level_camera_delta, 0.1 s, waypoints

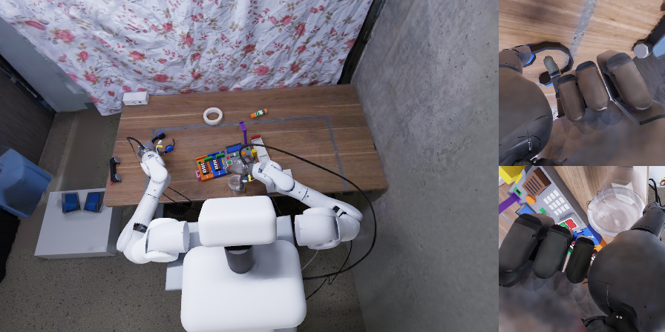R -73 1190 564, -1 100 2, 52 2 -86, 91, tips -58 -104 237, -61 -211 242, -20 -140 138, -1 -142 133, 16 -149 128. L -483 1213 720, 9 99 5, -89 6 45, 18, tips -82 147 212, -81 178 216, -43 152 124, -25 150 119, -8 162 112. Camera 1305, -1 88 47, 100 1 0

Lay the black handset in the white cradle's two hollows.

R500500500500500500503t500500500i500500500r500500500 L453501497500492499502t501501500i501499500l500500500
